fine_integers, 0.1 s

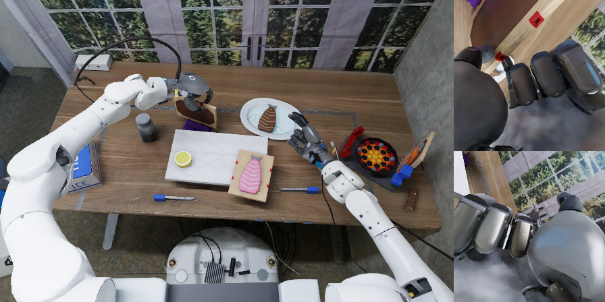R 582 -236 207, 62 70 35, -44 -6 90, 36, tips -58 -137 237, -56 -183 236, -25 -143 134, -4 -144 128, 9 -151 122. L 667 60 156, 11 -5 -99, 91 -39 12, 8, tips -76 150 218, -74 165 218, -40 140 131, -21 144 128, -4 149 121. Camera -2 -2 986, 50 -2 -86, -1 -100 1
58215,-23592,20660,3109,14099,18109,3579,-5760,-13680,23695,-5633,-18283,23613,-2546,-14342,13435,-364,-14385,12771,949,-15099,12181,66667,5981,15593,25358,16732,900,813,-7561,14980,21765,-7435,16466,21848,-4017,14008,13121,-2071,14443,12803,-438,14877,12108

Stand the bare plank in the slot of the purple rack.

58229,-23612,20652,3103,14099,18122,3782,-5748,-13708,23689,-5612,-18238,23603,-2546,-14342,13435,-363,-14385,12772,949,-15099,12181,66552,5857,14845,25370,16721,887,0,-7572,14955,21782,-7431,16464,21848,-4016,14007,13123,-2069,14440,12810,-440,14882,12101
